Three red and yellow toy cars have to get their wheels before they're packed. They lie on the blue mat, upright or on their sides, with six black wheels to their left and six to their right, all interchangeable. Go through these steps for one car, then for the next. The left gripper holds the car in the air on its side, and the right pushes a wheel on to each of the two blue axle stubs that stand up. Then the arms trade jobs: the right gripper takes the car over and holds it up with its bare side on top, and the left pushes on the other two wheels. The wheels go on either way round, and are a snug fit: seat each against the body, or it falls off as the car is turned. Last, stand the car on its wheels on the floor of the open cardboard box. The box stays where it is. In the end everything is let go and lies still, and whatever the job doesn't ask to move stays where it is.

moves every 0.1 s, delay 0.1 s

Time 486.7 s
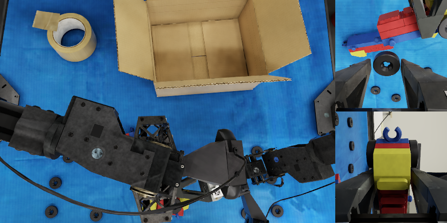C578 R499635240404502474498400499031 L493623251500600500506500400026

L506497497
L503495498
L503495498
L503495497
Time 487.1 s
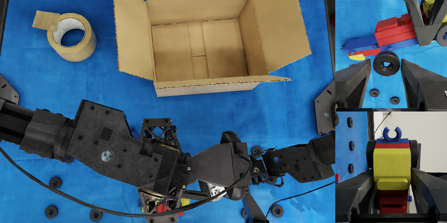C578 R499635240404502474498400499031 L494624250500600500507500400026

L502496498
R499498500 L502494498
L502495498
L502495498
L502494498
L503495498
L502496499
L502496499
L503495498
L502495499
L502495498
L502495499
L502495498
L502496498
L502496498
L502495498
L502496499
L503495499
L503495498
L503497498
L502498498
L502502499
L502504498
L500507498500500500490
L499507499
L499507499
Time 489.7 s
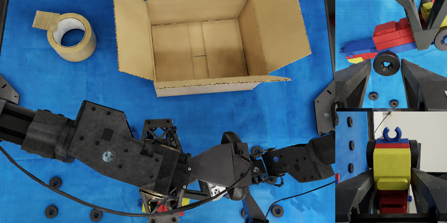C578 R499635240404502474498400499031 L495625250501600500507500400026

L499508498
L499507498
L500506498
L499506498
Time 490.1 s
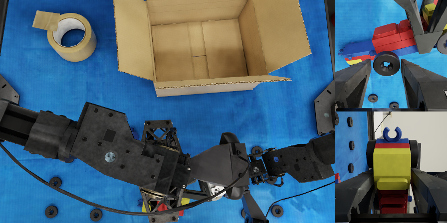C578 R499635240404502474498400499031 L495627250501600500507500400026

L499506499
L499508498
L500508499
L500507499
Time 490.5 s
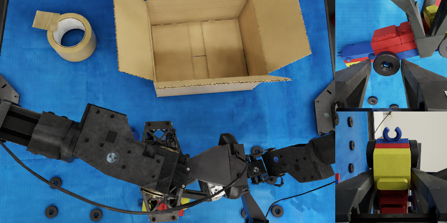C578 R499635240404502474498400499031 L495629250501600500507500400026

L500500500
L500500500
hold
hold
